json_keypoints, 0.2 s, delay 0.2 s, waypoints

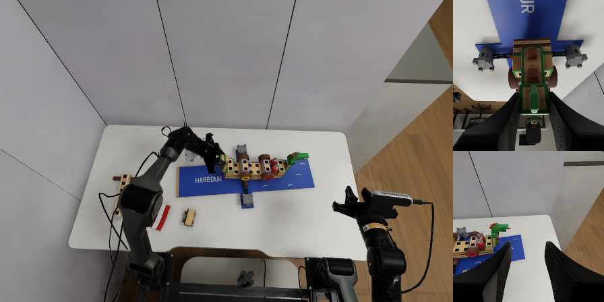R 190 -332 363, 89 -9 -44, -11 -99 -1, 40. L 379 72 187, 7 -58 -81, 99 11 1, 31. Camera -82 42 1089, 48 1 -88, 2 -100 0
{"right": {"points": [83.1, -320.7, 415.1, 193.7, -302.3, 363.0, 187.3, -361.5, 362.4]}, "left": {"points": [371.2, 141.2, 284.6, 404.8, 74.8, 187.1, 354.1, 69.4, 186.6]}}

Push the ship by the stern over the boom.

{"right": {"points": [84.2, -319.8, 411.2, 193.0, -300.6, 355.4, 186.9, -360.3, 355.3]}, "left": {"points": [372.1, 121.4, 286.2, 399.8, 56.2, 186.9, 356.1, 52.0, 187.2]}}
